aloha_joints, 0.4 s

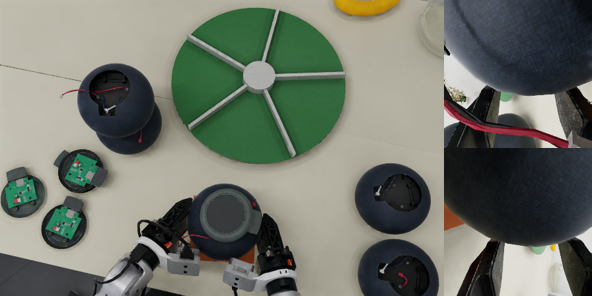R joints 2 -35 36 -42 -63 29 27, 263 -76 88, 86 36 -37, 39 0 92, 42. L joints 10 14 -15 -40 74 0 -39, 263 68 88, 85 -38 -37, -40 0 -92, 42. Camera 140 -23 842, 32 7 -95, 21 -98 0
[0.172, 0.242, -0.263, -0.696, 1.284, 0.004, -0.679, 0.52, 0.040, -0.611, 0.623, -0.726, -1.103, 0.499, 0.464, 0.51]

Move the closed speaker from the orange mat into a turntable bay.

[0.163, 0.238, -0.291, -0.717, 1.272, -0.016, -0.678, 0.52, 0.026, -0.613, 0.637, -0.751, -1.093, 0.464, 0.462, 0.50]
